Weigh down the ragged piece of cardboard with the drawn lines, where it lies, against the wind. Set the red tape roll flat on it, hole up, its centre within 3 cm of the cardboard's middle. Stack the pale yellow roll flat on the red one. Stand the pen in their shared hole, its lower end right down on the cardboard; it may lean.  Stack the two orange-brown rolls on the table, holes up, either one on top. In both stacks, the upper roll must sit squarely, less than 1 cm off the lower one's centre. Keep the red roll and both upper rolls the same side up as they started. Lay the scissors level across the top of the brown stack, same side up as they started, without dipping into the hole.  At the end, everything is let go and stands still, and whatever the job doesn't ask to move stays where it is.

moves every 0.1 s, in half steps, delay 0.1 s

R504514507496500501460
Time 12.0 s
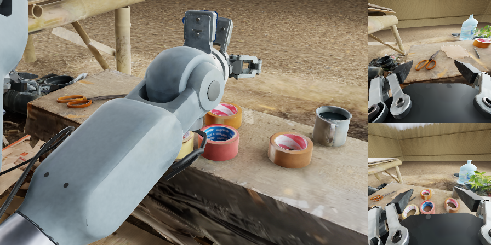C529 R519570444533527590594500466102e448584305 L408612517565526571573504432101e300589393

R505526514490498504460
R509540522484498503460e568464483
R511548528483498505471e583452480
R510560529478496506483
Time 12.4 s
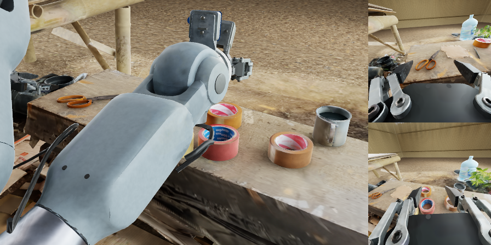C529 R521575447532534588594499466057e456581304 L408612517565526571573504432101e300589393

R511562530477496507492
R514558533478496506500e593460511
R514558533478496506500e598446512
R515562529476496506500
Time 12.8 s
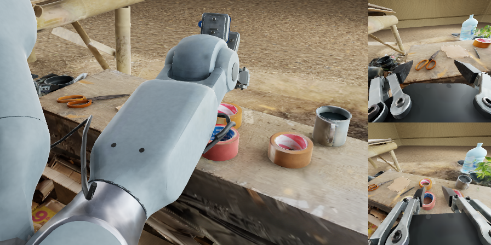C529 R523587453528549583595499469045e474573305 L408612517565526571573504432101e300589393

R515562529477498507500
R515560532478498506500e596434533
R515562529477496504500e597426537
R517560528477496504500
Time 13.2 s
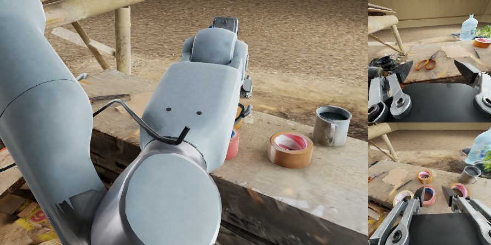C529 R525599460523562575596499471045e492563311 L408612517565526571573504432101e300589393

R518554527480498504500
R513536518487500503500e552454537
R512530513489500502500e542458532
R509530513489498502500
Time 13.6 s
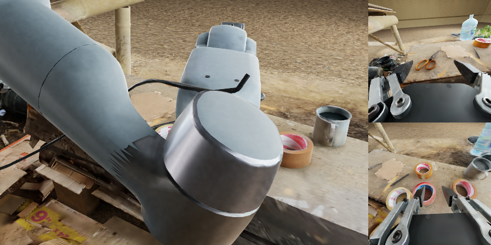C529 R527608464520571567596499473045e505553319 L408612517565526571573504432101e300589393

R509528513489498502500
R508520512491498502500e527476527
R510512505
R508510503497500500500
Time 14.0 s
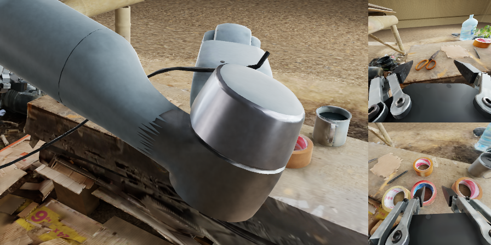C529 R528613467518576562597498474045e510549325 L408612517565526571573504432101e300589393

R505512506496500501500
R502514509494500502500e517482519
R507514505494500500500
R510512505494500500500
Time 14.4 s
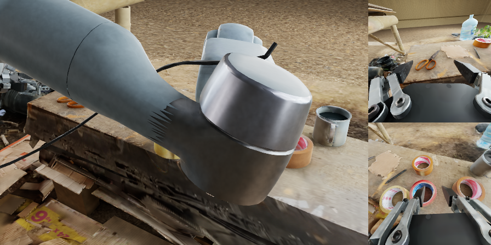C529 R528616468517578560597499475045e512547328 L408612517565526571573504432101e300589393

R504508504e511488512
R504502502
R504500499
hold
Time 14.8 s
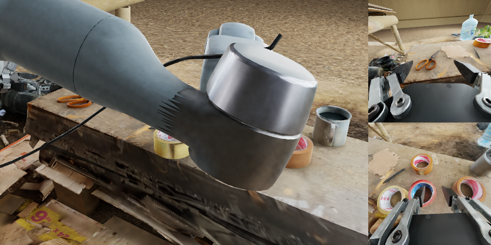C529 R529617469516579559597499475045e514546330 L408612517565526571573504432101e300589393

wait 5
R503514503
R505528509
R501548513
R499556514e504512520
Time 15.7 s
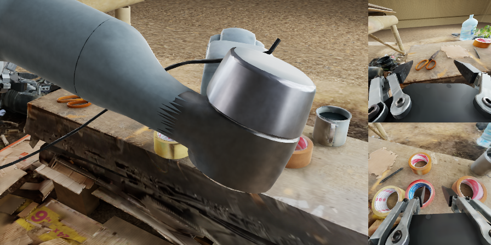C529 R530621470517579559597498475045e514548332 L408612517565526571573504432101e300589393

R497560508e506506519
R500556506
R498548504
R497540503
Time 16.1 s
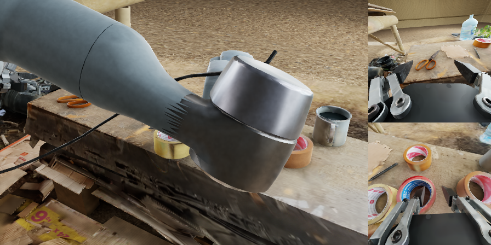C529 R530631471517579559597498475045e514550334 L408612517565526571573504432101e300589393

R496524498500500500460
R494510500500500500460e504494504
R496502501500500500466e505490503
R500500500500498500482
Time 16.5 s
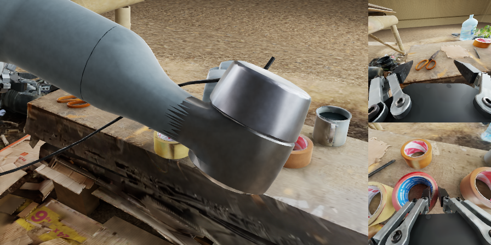C529 R530635471517579559597498474019e514551335 L408612517565526571573504432101e300589393

R500500500500498500482
R500500500500500500482
R500480500
R497460500
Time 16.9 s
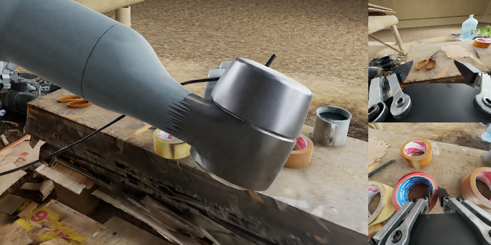C529 R530635471517579558597498475019e515550335 L408612517565526571573504432101e300589393

R500432506
R501422507
R501428507
R500436506e507464496
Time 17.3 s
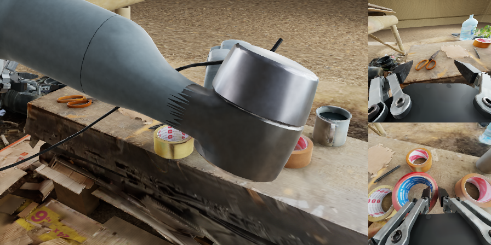C529 R530624471517580558597498474019e515546334 L408612517565526571573504432101e300589393

R497464505e507474499
R498484504
R496498501
R497496503
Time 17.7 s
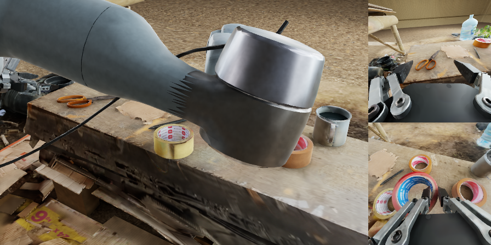C529 R530618471517579558597498474019e516542333 L408612517565526571573504432101e300589393

R500496503
R500496503
hold
hold
hold
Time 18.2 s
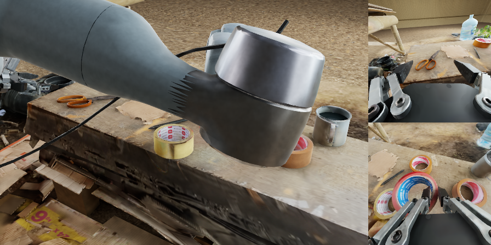C529 R530618471517579559597498475019e516542334 L408612517565526571573504432101e300589393

R491498514
R480496526
R465496542
R459494550
R454494557e512518553
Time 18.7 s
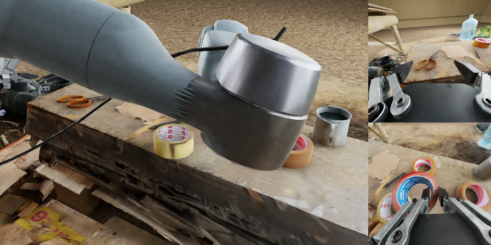C529 R526617476517579558597498474019e517546338 L408612517565526571573504432101e300589393

R454496559e513512558
R455498558
R452502558
R454504557
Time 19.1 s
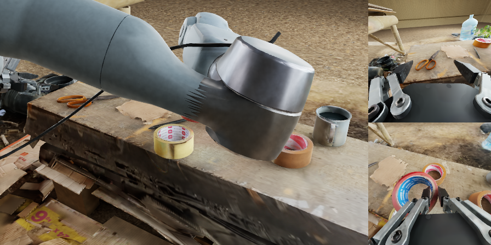C529 R517617488517579559597498474019e519550349 L408612517565526571573504432101e300589393

R457506557e507510566
R457508557e506506567
R458508556
R455508555
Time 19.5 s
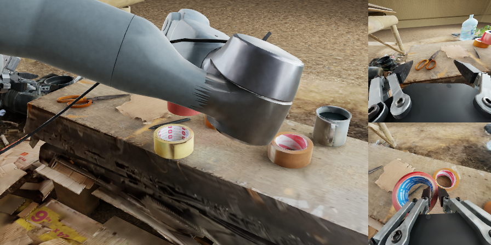C529 R508618499517579559597498474019e520553361 L408612517565526571573504432101e300589393

R457510557
R457512557e497498569
R457514554e498490571
R461512556
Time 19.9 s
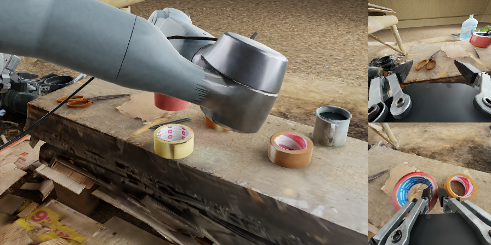C529 R499620510516579559597499474019e518556374 L408612517565526571573504432101e300589393

R458512556
R457512557
R458512556e487486570
R458514556e488478572
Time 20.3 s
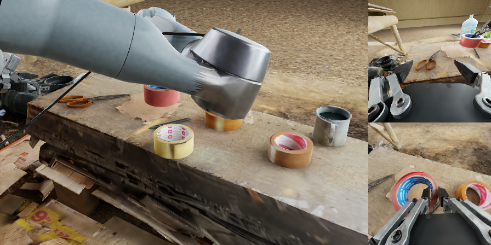C529 R491622521516579559597499475019e516558387 L408612517565526571573504432101e300589393

R467512550
R480510531
R484518522
R489522521e495478534
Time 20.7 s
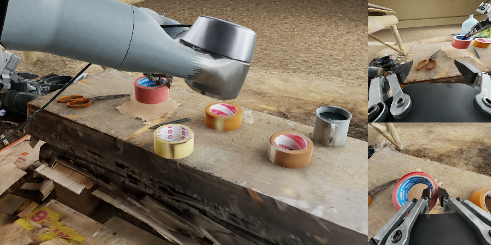C529 R485625529517579559597499475019e513556397 L408612517565526571573504432101e300589393

R482522519e496472535
R493518514
R498520507
R496520504
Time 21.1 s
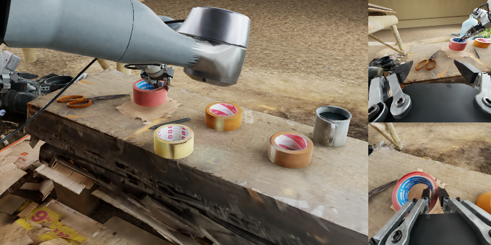C529 R483629532517579559597498474019e512553402 L408612517565526571573504432101e300589393

R494518502e498488513
R494512502e502480514
R499512501
R498512504
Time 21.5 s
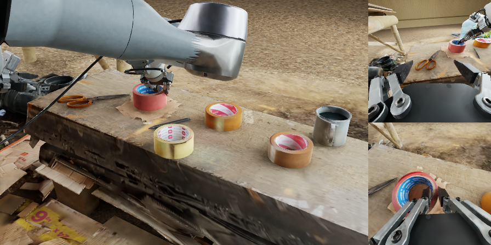C529 R483632532517579559597499474019e512552403 L408612517565526571573504432101e300589393

R497514503
R496508501500500500518
R496504501500500500518e500492506
R496502501500500500516e500492506
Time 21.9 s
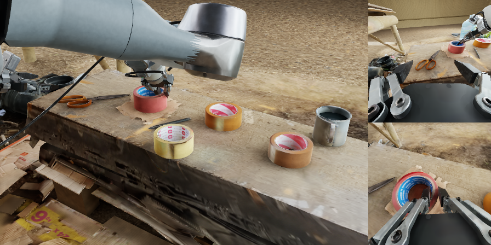C529 R483633532517579559597499474025e512552404 L408612517565526571573504432101e300589393

R496502501499498499505
R496504498
R496502498
R497502500
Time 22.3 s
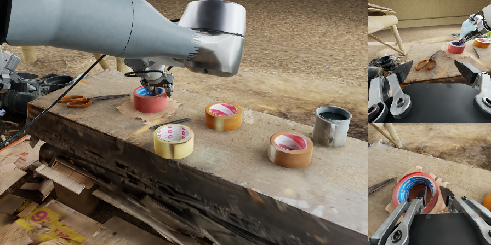C529 R483633533517579559597498474035e512551405 L408612517565526571573504432101e300589393

hold
hold
hold
hold
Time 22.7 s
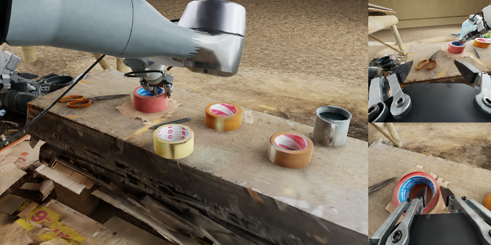C529 R482634533517579559597498475035e512550405 L408612517565526571573504432101e301589393

hold
R501478499 L516500494499502501460
R501456499 L529502488497506505460
R513440494501502501508 L548498482495508507460e496514538
R522440486501502501508 L557494479495510507471e499518547
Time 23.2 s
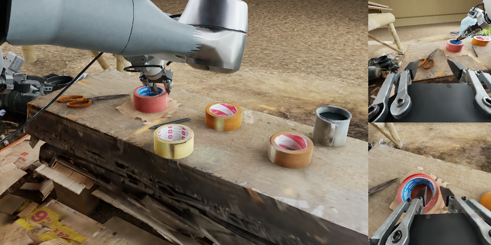C529 R482629532517580558597498475036e513549404 L411613515565530569572505430067e301590395

R539458471501504499506 L567494473494512508483
R545472463501506499500 L568496474495512510492
R552490454500506500500e526472453 L570492473494512508500
R555492454500506500500e524472452 L570494473494512508500
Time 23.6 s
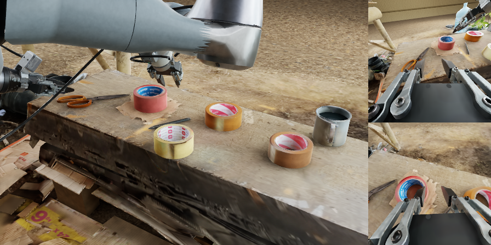C529 R490622526518579558596498472043e517544397 L424614510568538562566506425044e304595404

R558496451500506500500 L570492473494512508500e527530564
R554498452500506500500 L570494473494512508500e530528570
R557496453501508499500 L568496474495512510500
R554496452501508501500 L568500474494512508500
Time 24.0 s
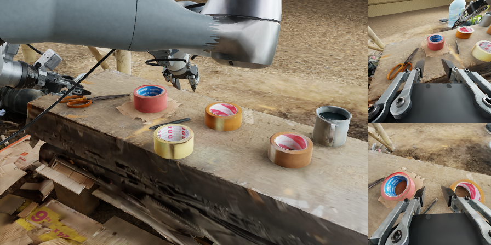C529 R501621517521579557595498468043e521540386 L437614505570546555560505420044e309600419

R555498451501506501500 L567502476498514513500
R557498450500506500500 L570500473495514512500e529462690
R557500450500506500500 L568500474496514511500e548460663
R554500452500506500500 L567498479498514510500
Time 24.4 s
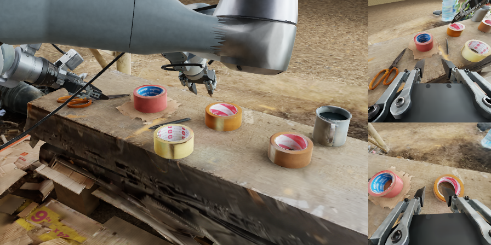C529 R513620508523579556593499464043e524538375 L450615499570554546553504415044e310594455

R557500450500508500500 L567502476496514511500
R554500450500506500500 L568500477495512512500e580464603
R556498448500506500500 L568498480496512511500e583460594
R557498450500506500500 L568496480497512508500
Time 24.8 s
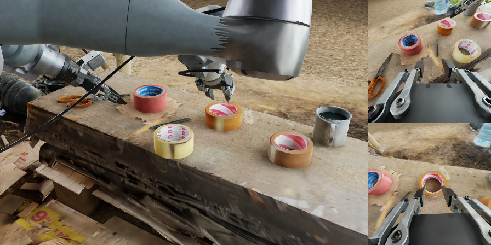C529 R524620498526579556592499460043e524536365 L464616493570562537544504410044e324588476

R557498450499508499500 L565500480495510510500
R557498450499508499500 L565502480494510511500e585456563
R555498451500506500500 L566500481496512511500e585448561
R558498451500506500500 L565500486496512511500
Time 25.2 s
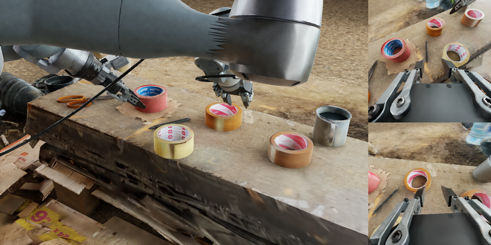C529 R535620489528579554590498456043e524533356 L477616487568568528536502407044e340581489

R560498450500508500500 L562502483495510510500
R560498450500508500500 L559504485495508510500
R561498449500508500500 L550504488497508508500e565448531
R561498449500508500500 L542502493498506507500e554450527
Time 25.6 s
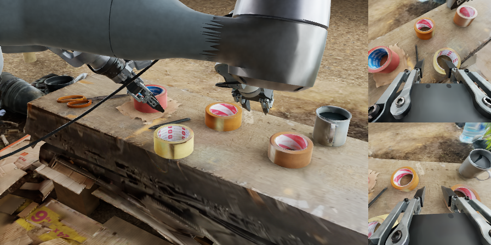C529 R546620479530579553588499452043e523531348 L489617482565574519529499404044e355574495

R563498450499508499500 L521500503
R563498450499506499500 L507500502
R560496450500506500500 Le506460522
R558498451500508500500 Le508448527
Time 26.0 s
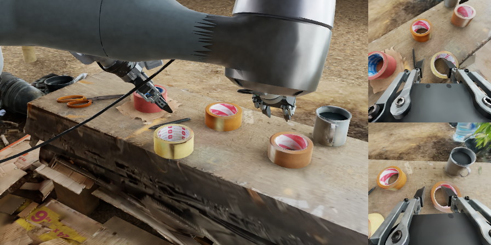C529 R557619470532579552586499448043e521529342 L493617481564575518527499404044e361568498

R540498467 L499498508
R531498475
R528498475500504500500 Le507456520
R533498471 Le513438526
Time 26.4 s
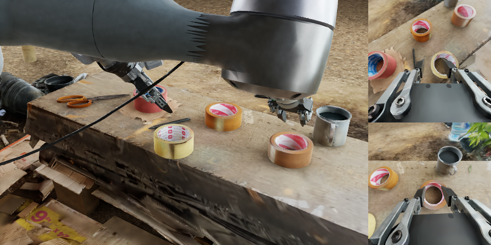C529 R565619464533579551584499446043e520528338 L493617481564575518527499404044e362563501

R525498477 L499496508
R516500485
R515498487501504499500 Le510450518
R513498488 Le513438521
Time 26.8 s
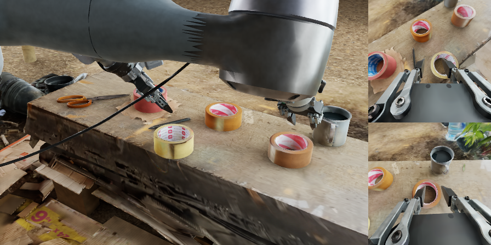C529 R569619461534579550583499445043e520528336 L493617481564575518527499404044e363557504

R515500487 L501498507
R513500488
R516500485 Le509460510
R513500488499502499500 Le511452512
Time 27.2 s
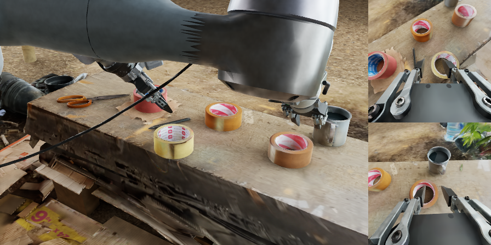C529 R571619459535579550583499444043e519528335 L493617481563575518528500404044e364551506

R509500492
R503500495
R503500497
R503500497
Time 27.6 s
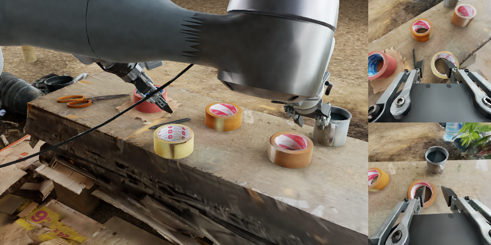C529 R572619458536579550583498444043e519527335 L493617482563575518527500404044e365547507

hold
hold
hold
hold
